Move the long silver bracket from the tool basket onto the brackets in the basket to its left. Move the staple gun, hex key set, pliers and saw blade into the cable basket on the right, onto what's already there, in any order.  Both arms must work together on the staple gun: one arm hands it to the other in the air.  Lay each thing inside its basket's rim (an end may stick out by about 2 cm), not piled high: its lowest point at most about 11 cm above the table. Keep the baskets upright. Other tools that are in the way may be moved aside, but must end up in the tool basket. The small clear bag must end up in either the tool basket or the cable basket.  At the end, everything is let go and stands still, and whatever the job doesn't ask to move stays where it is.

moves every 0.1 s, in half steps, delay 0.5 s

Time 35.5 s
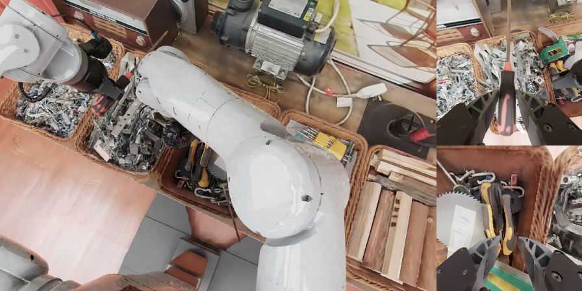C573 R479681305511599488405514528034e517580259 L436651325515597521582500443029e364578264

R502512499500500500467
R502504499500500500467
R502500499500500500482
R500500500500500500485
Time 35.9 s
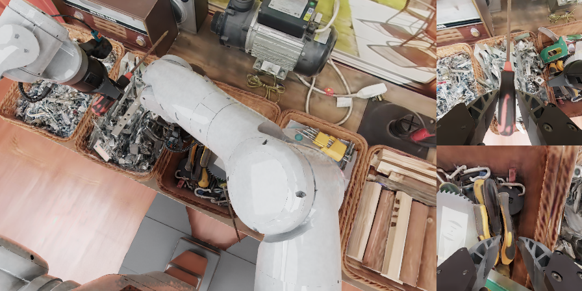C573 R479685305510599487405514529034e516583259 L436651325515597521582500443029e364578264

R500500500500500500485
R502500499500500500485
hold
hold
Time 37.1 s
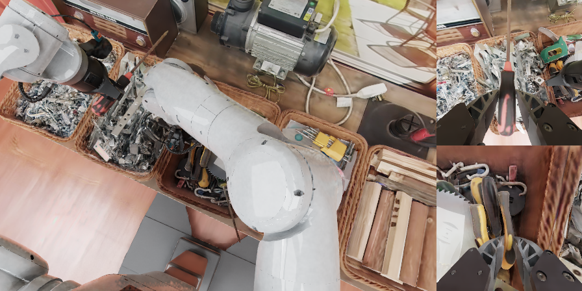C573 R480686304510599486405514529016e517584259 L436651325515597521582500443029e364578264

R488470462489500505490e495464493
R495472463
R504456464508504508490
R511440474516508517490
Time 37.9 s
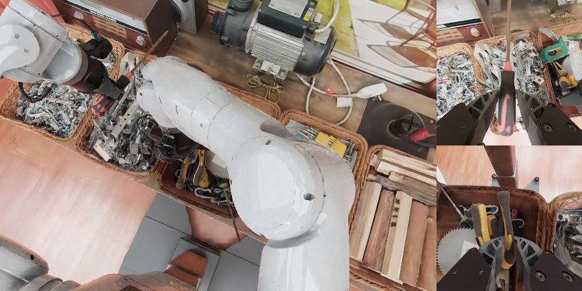C573 R475676288502595470405511528016e522574256 L436651325515597521582500443029e364578264

R504480498507502506490
R500490500
R496496502
hold
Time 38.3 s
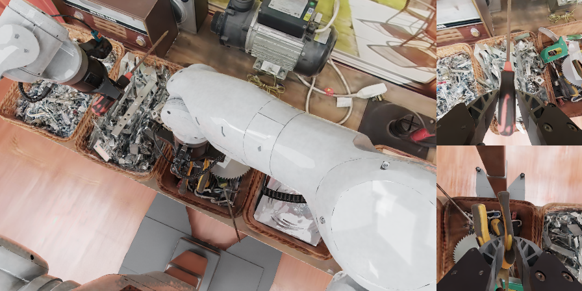C573 R481662285486598486407492536016e537560247 L436651325515597521582500443029e364578264

hold
hold
hold
hold
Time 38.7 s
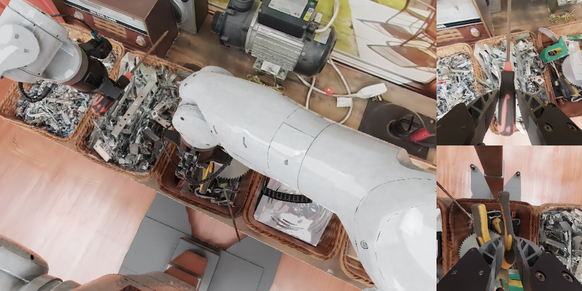C573 R481660285483598489408488537016e542557243 L436651325515597521582500443029e364578264

R513500499
R524500494
R551500487502504499490
R573500482504504498490
R598500476506506498490
R609500471506506500490
R615500469504506498490
R615500469504506498490
R616500471506506500490e577518415
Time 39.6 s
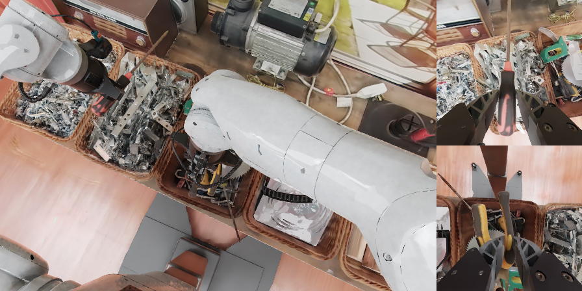C573 R491660283484598491408488537016e548556238 L436651325515597521582500443029e364578264

R613500470506506500490e573526411
R612502468504508500490
R613500470504508500490
R613500470506508498490
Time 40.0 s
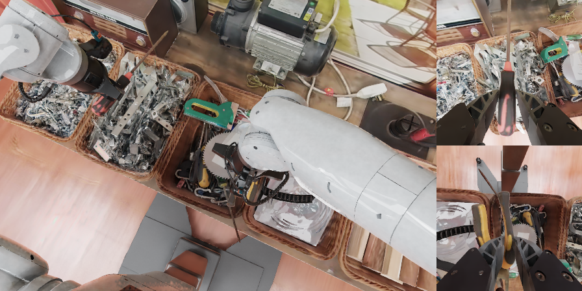C573 R514660278486599496409488539016e563555224 L436651325515597521582500443029e364578264

R611502470506506498490
R596526475504506500490
R585548481504508500490
R543562484
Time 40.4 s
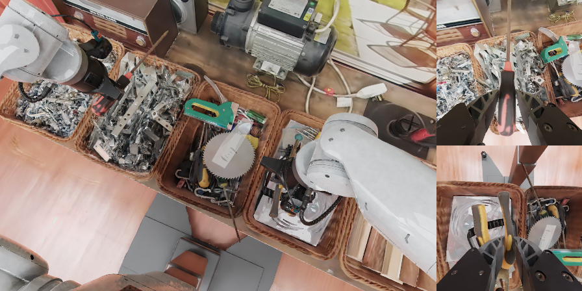C573 R538660272487599501410488541016e575560207 L436651325515597521582500443029e364578264

R511566489e513536505
R497552493
R498536496
R499524498
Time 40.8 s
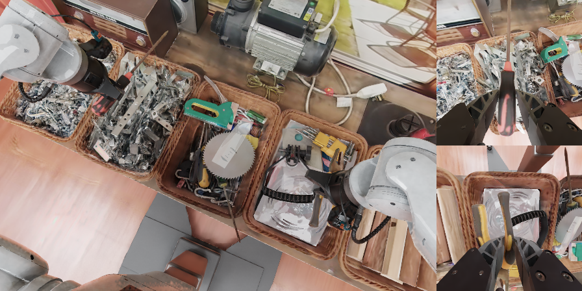C573 R559664268489599506411488543016e582568194 L436651325515597521582500443029e364578264

R499522498
R498514501501500502514
R500506500500500500509
R499502498498500501506
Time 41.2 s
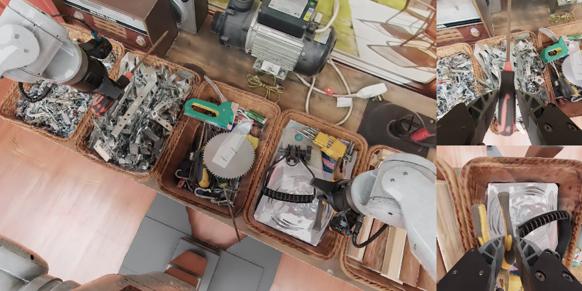C573 R560674266489599505411487544016e584573194 L436651325515597521582500443029e364578264

hold
hold
hold
hold
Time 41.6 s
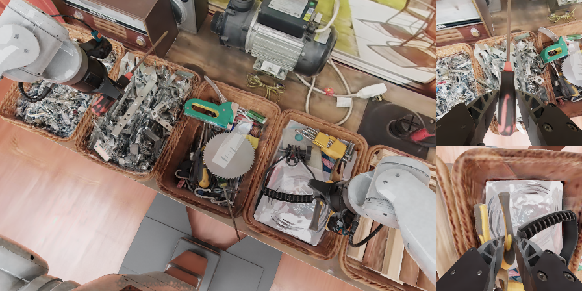C573 R560677266489599506411487544025e584574195 L436651325515597521582500443029e364578264

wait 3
R502490499
R502480499
R508452499
R509432496
R491428504506510500500
R471434508510522502500
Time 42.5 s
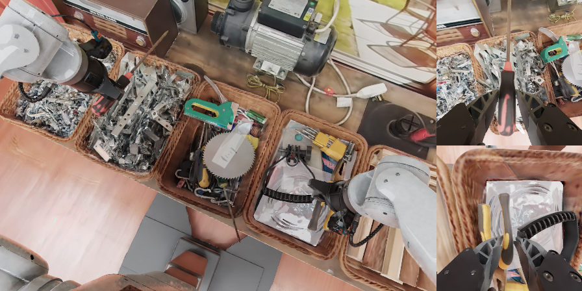C573 R560676266488599504411487544025e584574194 L436651325515597521582500443029e364578264

R433460511511538506504
R406486518515552509500
R389500514515554509507
R387502515515554509505
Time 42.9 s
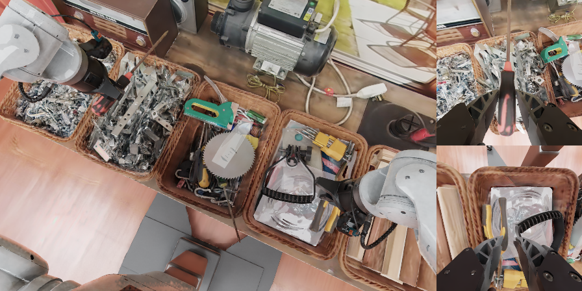C573 R560665266487599506413486547025e583571190 L436651325515597521582500443029e364578264

R385504511513552510506
R385506511513552510500
R391516509511546511505
R397526509510540509500
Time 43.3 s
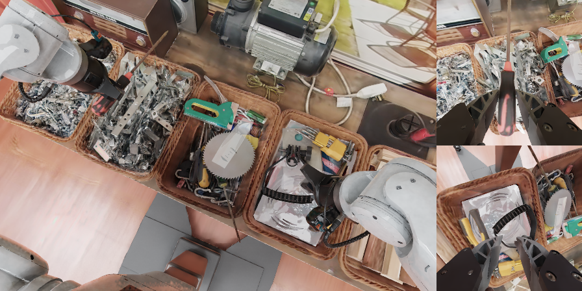C573 R543659270486597522438474574030e582568191 L436651325515597521582500443029e364578264

R419542508504520505500
R431556505
R461544506
R477530503
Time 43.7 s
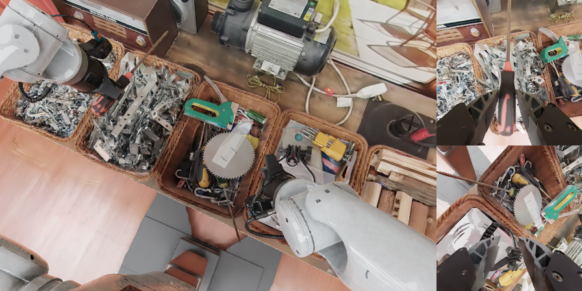C573 R521660275491592538476461589036e579567205 L436651325515597521582500443029e364578264

R492514501e485492521
R498506501e489484509
R505500502
R504500500
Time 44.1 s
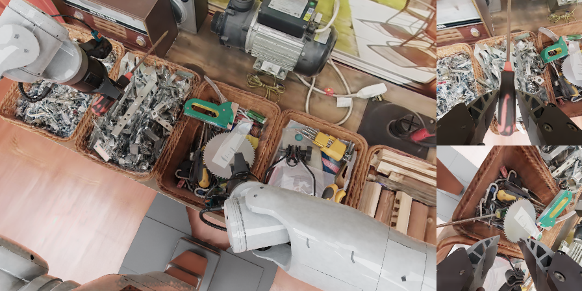C573 R507668277493591541485459590038e575572221 L436651325515597521582500443029e364578264

hold
hold
R503506501504500500500
R503512503511500500500
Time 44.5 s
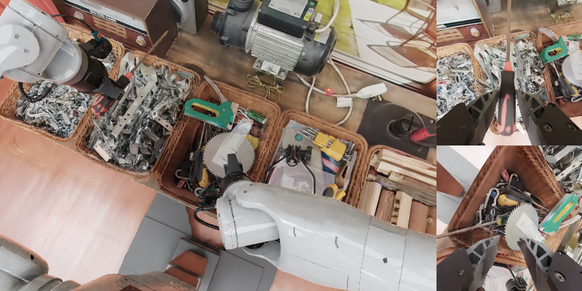C573 R506670278492591540485459590038e573573225 L436651325515597521582500443029e364578264

R501528502520500502500
R499540503528500505500e509540505
R500546494520502507500e501530513
R501540493512500503500
R498532501
R500528506
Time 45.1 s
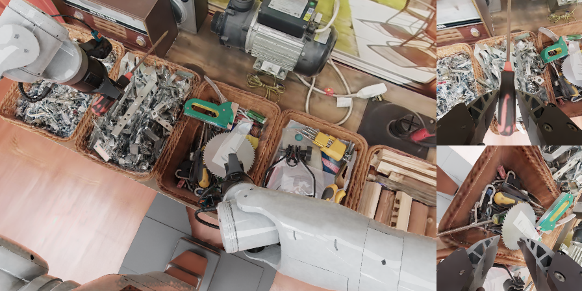C573 R506671281492586551485448584038e574576225 L436651325515597521582500443029e364578264

R498520512e476488530
R498518512e471480534
R504508509500498496463
R505504502501500497463
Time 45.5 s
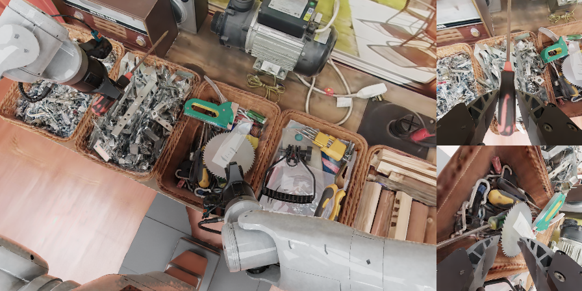C573 R506679281489579561487438578038e574582228 L436651325515597521582500443029e364578264

R502502499500500500478
R503504497497500499485
R504504494497500499485
R504506494497502499485
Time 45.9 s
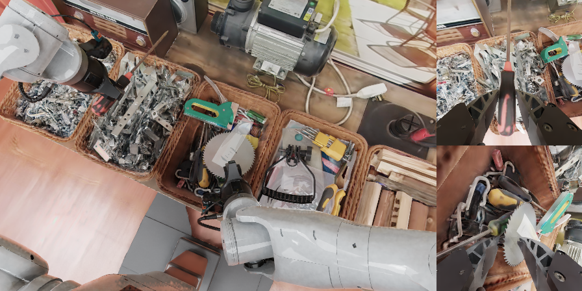C573 R505682283489579560487439578023e571581231 L436651325515597521582500443029e364578264

R504506494
R502506495
R502506495
R502506495
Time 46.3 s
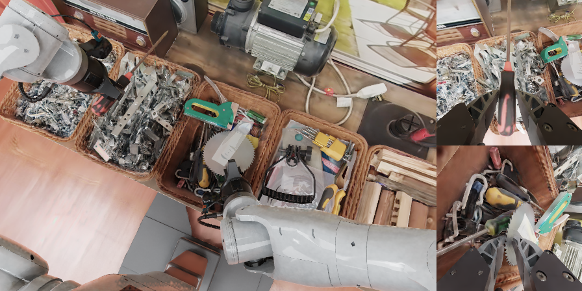C573 R505681284489578561487438577017e571581232 L436651325515597521582500443029e364578264

R502506495
R504506494
R504504494
R502504495
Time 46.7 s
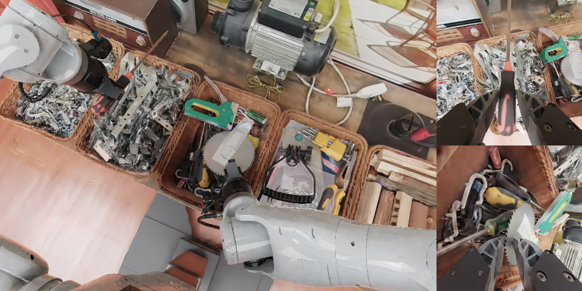C573 R505681284489578561487438577017e571580231 L436651325515597521582500443029e364578264

R502504495
R502504495
R502504495
R502504495
R502504495
R502494499503496501490
R503484501507494501490
R500470506514492503490
R497460514519488505490e492456492
R499458513519488505488e490450491
R503456516518488501490
R503458516516488502492
R503458516516486502494
R509460516502476499495
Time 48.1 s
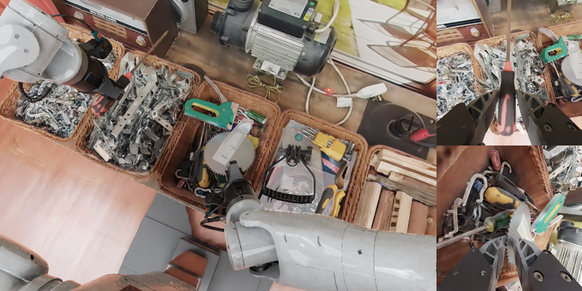C573 R505678284484574566485432572011e572577229 L436651325515597521582500443029e364578264

R513460516489468494500
R529452527488466488500
R528448530490462487500
R531448526496464491498
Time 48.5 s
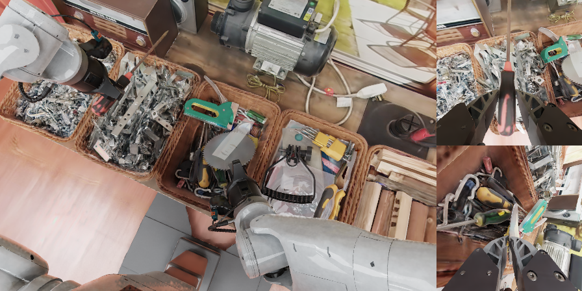C573 R506671286477567571479425563005e570567225 L436651325515597521582500443029e364578264

R531452522500466494499
R531456511506468500499
R532454508513468505499e527506450
R526464504509478507499e526512459
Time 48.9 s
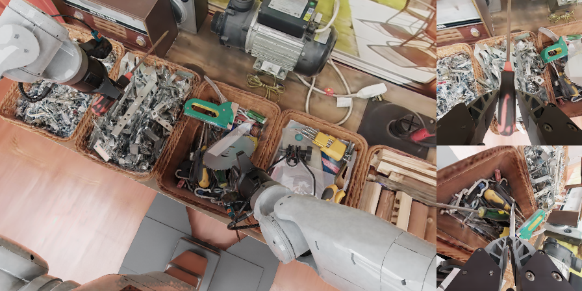C573 R508665287463577552459436565003e567555218 L436651325515597521582500443029e364578264

R518472507509488505499
R505480507508492503499
R501486508
R497490508
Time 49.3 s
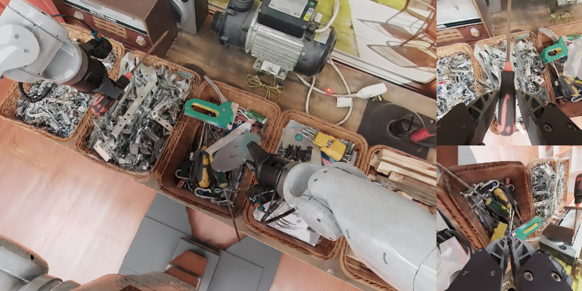C573 R514658287452577541443436552002e567550211 L436651325515597521582500443029e364578264

R496490506
R496490506
R496490506
R496490506
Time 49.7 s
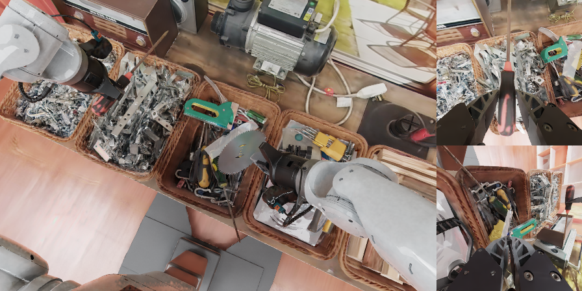C573 R516655287448575541442434548002e570551207 L436651325515597521582500443029e364578264

R496490506
R498494505
R499496503
R499496503
R498496501
R498496501
hold
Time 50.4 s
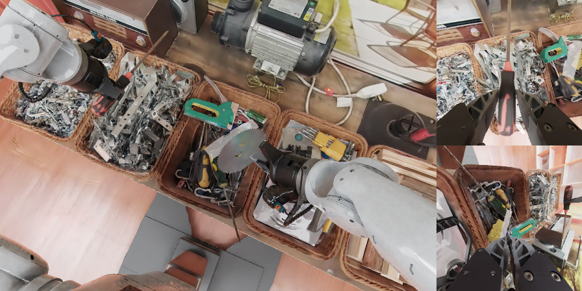C573 R516654287448575541442433546002e570551206 L436651325515597521582500443029e364578264

hold
hold
R507494495502498504499
R514490492503496507499
R541482483510494513499
